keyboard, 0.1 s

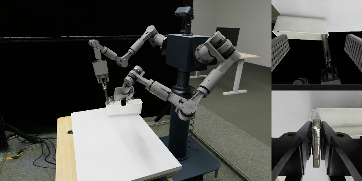R -232 469 1360, 14 99 1, 98 -14 15, 10. L -97 470 1084, -20 64 74, -96 1 -27, 78. Camera 684, 0 34 94, 100 0 0

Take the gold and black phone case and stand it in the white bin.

R> a1 f12 x6 L> z3
